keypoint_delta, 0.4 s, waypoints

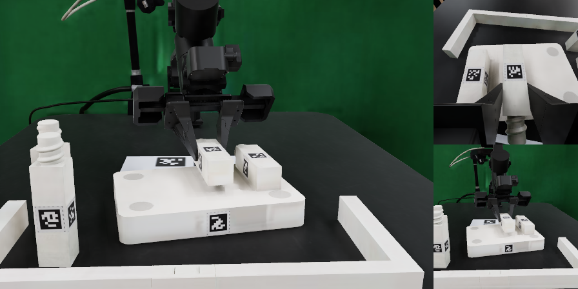R -7 167 583, 14 70 -70, -98 0 -20, 26. Camera 230, 0 26 96, 100 -1 0

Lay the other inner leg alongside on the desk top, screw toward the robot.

R500505501493500498507500500
